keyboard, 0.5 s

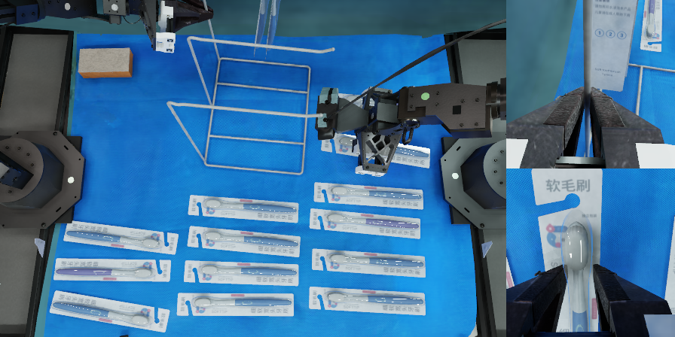R 216 700 224, -7 100 6, 13 -5 99, 19. L -76 593 437, 96 25 8, 8 1 -100, 2. Camera 768, 1 97 24, 100 -1 0

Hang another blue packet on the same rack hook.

R> a24 r72 w64 i15 e4 j31 x13 L> x2
